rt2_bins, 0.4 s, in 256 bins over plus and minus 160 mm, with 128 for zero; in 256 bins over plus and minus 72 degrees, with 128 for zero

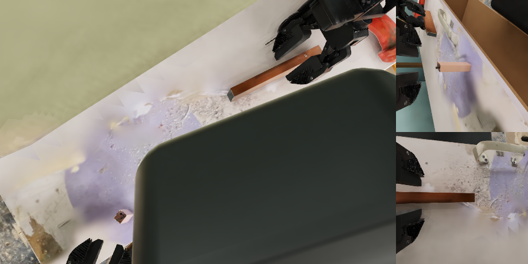R 249 -247 48, 7 60 -80, 99 -11 0, 36. L 140 200 130, 56 -62 -55, 74 67 0, 23. Camera 121 39 824, 14 -9 -99, -55 -84 0

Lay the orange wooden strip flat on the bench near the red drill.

0 128 128 123 128 128 128 255 128 128 128 128 128 128 182
